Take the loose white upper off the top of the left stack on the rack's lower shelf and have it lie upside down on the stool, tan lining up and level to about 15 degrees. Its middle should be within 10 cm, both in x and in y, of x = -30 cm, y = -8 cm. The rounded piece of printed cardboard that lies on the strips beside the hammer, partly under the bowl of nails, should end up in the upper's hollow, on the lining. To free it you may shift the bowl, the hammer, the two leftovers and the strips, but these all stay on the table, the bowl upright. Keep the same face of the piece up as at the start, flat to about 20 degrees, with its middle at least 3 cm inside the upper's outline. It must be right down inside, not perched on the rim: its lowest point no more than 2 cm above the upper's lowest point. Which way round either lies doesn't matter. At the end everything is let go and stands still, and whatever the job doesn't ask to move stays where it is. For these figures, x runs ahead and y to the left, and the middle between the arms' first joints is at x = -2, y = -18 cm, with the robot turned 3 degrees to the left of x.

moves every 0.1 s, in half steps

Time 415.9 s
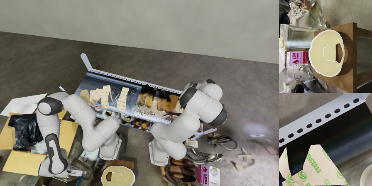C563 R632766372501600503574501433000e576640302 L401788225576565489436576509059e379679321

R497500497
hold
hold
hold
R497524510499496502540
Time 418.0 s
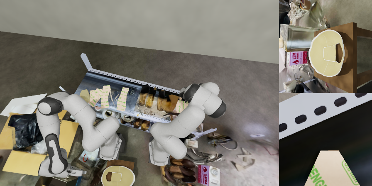C563 R628793378497600500580502439078e588654316 L401788225576565489436576509059e379679321

R512536516504494495500
R512534516504494495500
R512532516504494495500
R512530516504494495500
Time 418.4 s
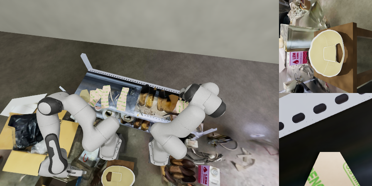C563 R628795378497600500580502440078e589656317 L401788225576565489436576509059e379679321

R512528516504494495500
R512526516504494495500
R512524516504494495500
R513522514502494494500
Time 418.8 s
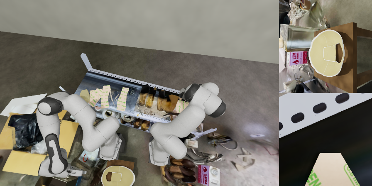C563 R628796378497600500580502440078e589656318 L401788225576565489436576509059e379679321

R513522514502494494500
R509520513501496496500
R506516510
R505508505
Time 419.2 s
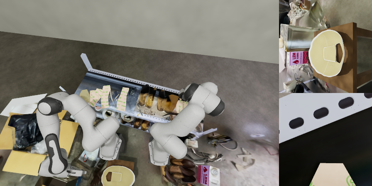C563 R629798379499600500581501441078e590658320 L401788225576565489436576509059e379679321

R504502501
hold
R502498499500500500495
R502498499500500500495
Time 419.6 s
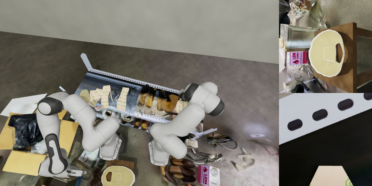C563 R630799380499600501581501441072e590659320 L401788225576565489436576509059e379679321

R500498500500500500495
R498498499500500500495
R496498499500500500495
R496498499500500500495
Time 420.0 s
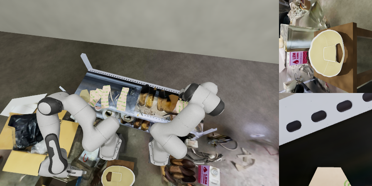C563 R630799380499600501581501442064e590659320 L401788225576565489436576509059e379679321

R496498499500500500495
R496498499502500501495
R496498499502500501495
R496498499500500500495
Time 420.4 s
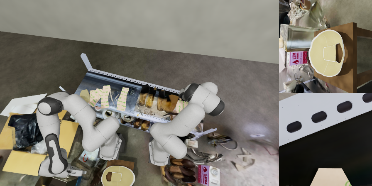C563 R630799380500600501581501442055e590659320 L401788225576565489436576509059e379679321

R497498497500500500495
R497498497500500500495
R497498497500500500495
R497498497500500500508
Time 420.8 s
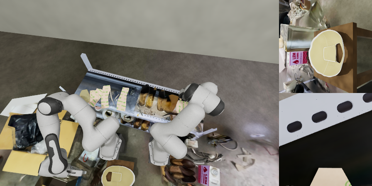C563 R630799380500600501581501442054e590659320 L401788225576565489436576509059e379679321

R497498497
R497498497
R497498497
R497498497
R497498497
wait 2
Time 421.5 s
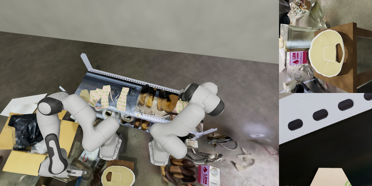C563 R629799380500600501581501442054e590659320 L401788225576565489436576509059e379679321

hold
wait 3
R498488501
R493476502
R487456503
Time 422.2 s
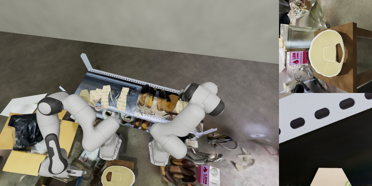C563 R629798380500600501582501442054e589657320 L401788225576565489436576509059e379679321

R482438503
R479420500
R476408496498504501500
R483388470495512503500
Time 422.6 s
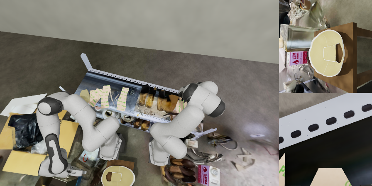C563 R627788380501600502582501443054e585651315 L401788225576565489436576509059e379679321

R492372446495520503500
R498360425495528505500
R504352410497530503500
R507354400497532503500
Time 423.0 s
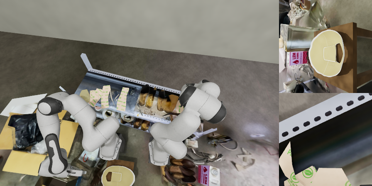C563 R628770372501600501576500435054e575641304 L401788225576565489436576509059e379679321

R506356396497532503500
R505364391497530503500
R506372388499528504500
R508382382499526504500
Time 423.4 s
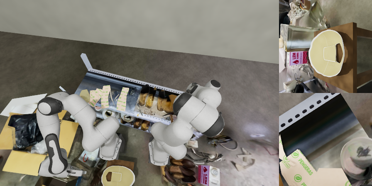C563 R631751357502600499567498426054e563632289 L401788225576565489436576509059e379679321

R511390377501524504500
R513398371501522504500
R515404369503518505500
R513418379503514505500
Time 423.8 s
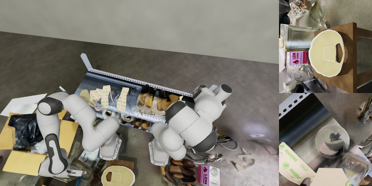C563 R635737339501600499558498418054e551630276 L401788225576565489436576509059e379679321

R511430393501510504500
R508440403501508502500
R504458433
R503464430499506502500
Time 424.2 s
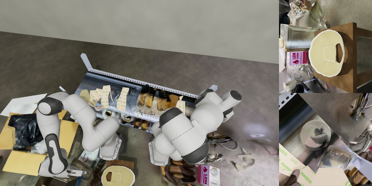C563 R637729325501600500553499415054e543630268 L401788225576565489436576509059e379679321

R504466424499506504500
R508462413499508504500
R505466429499506504500
R504468424501506502500
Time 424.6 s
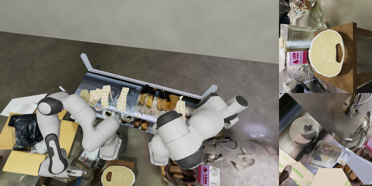C563 R639726315501600499549499413054e539631265 L401788225576565489436576509059e379679321

R502472419501506502500
R501474407499506502500
R499476423
R497480420501506502500
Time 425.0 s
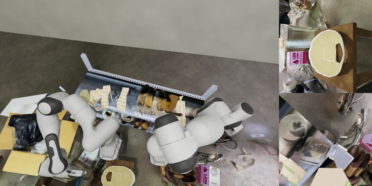C563 R640724304501600499546499411054e535631262 L401788225576565489436576509059e379679321

R496482418501506502500
R495486405501508504500
R494486424499506504500
R493490421501506502500
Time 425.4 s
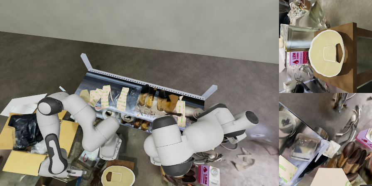C563 R640723291501600499542499409054e531633260 L401788225576565489436576509059e379679321

R493492419499506502500
R493496407501506502500
R492494423
R491494421501506502500
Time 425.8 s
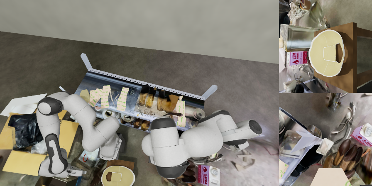C563 R640723280501600499538499408054e528634258 L401788225576565489436576509059e379679321

R490494416501506502500
R491496406499508502500
R492496423501506502500
R488498422501506502500
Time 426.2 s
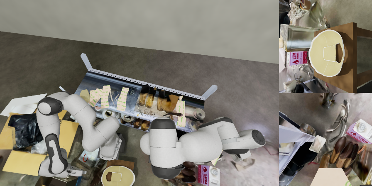C563 R639724268501600499534499406054e526634258 L401788225576565489436576509059e379679321

R487500420501508502500
R484502406499508502500
R486500423501506502500
R482504422501508502500
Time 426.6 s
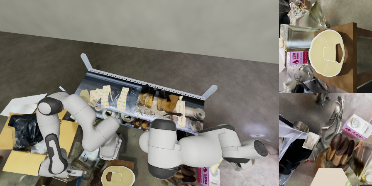C563 R637726257500600499530499405054e524635258 L401788225576565489436576509059e379679321

R478506421501508502500
R473512411500510500500
R479508428500508500500
R474510429502508499500
